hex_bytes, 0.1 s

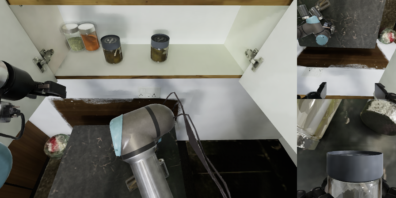R -132 1068 391, 0 100 -1, -34 -1 -94, 85. L -307 330 292, -1 87 50, -100 1 -3, 87. Camera 1115, 1 76 65, 100 -1 0

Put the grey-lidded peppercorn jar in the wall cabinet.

8018016F080080080051D800800800800800800000
